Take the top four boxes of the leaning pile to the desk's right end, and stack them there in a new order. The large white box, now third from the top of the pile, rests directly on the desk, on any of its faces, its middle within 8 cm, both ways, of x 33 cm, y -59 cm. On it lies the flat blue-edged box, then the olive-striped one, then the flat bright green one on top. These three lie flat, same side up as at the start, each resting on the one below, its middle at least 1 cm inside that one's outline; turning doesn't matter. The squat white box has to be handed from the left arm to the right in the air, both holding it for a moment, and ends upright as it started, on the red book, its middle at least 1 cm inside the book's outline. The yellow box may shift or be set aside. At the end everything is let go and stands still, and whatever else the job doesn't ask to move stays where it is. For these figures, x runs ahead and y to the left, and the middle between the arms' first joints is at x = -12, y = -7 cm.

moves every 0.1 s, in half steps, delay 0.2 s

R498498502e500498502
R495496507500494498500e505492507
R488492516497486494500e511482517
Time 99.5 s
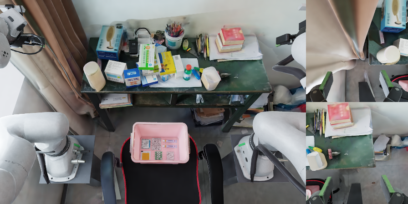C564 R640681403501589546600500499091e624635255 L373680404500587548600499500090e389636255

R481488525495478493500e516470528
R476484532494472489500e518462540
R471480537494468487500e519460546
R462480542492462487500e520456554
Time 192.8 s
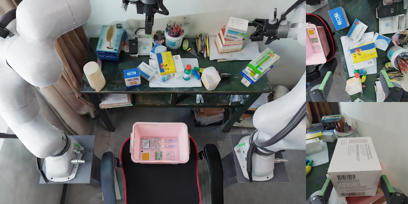C564 R628732477410530530532500595091e649637371 L496687430499600500511500599090e413618343

R546432483
R542440484
R515480490
R488520500
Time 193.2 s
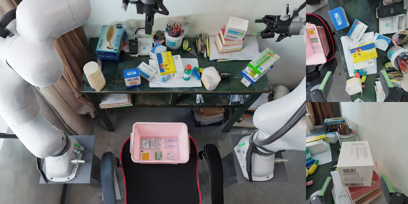C564 R639719473410530531532499595091e651634368 L496687430499600500511500599090e413618343

R494512503
R508490499
R505492495
R495506497
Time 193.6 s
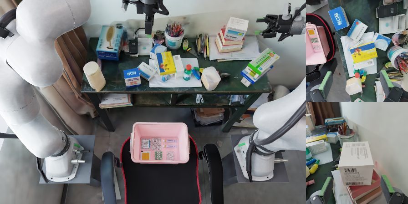C564 R638721473410530530532499595091e651633367 L496687430499600500511500599090e413618343

R496506501
hold
hold
hold
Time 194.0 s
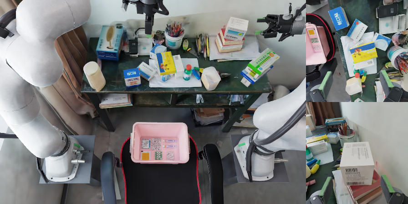C564 R637722473410531530531500595091e651633367 L496687430499600500511500599090e413618343

hold
hold
hold
hold
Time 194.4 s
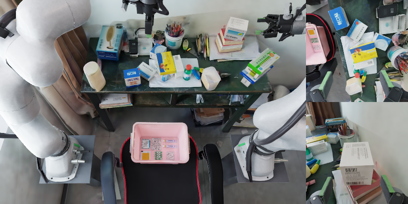C564 R638722473410531530531500595091e651633367 L496687430499600500511500599090e413618343

hold
hold
hold
hold
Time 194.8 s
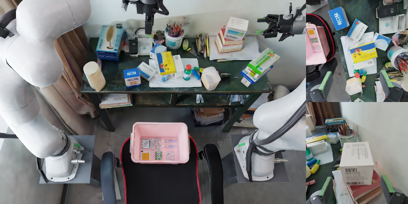C564 R638722473410531530531500595091e651633367 L496687430499600500511500599090e413618343

hold
hold
hold
hold
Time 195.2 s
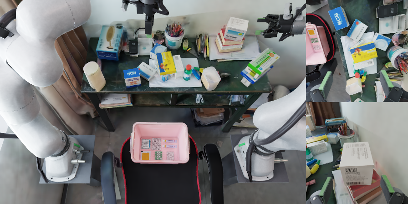C564 R638722473410531530531500595091e651633367 L496687430499600500511500599090e413618343

done
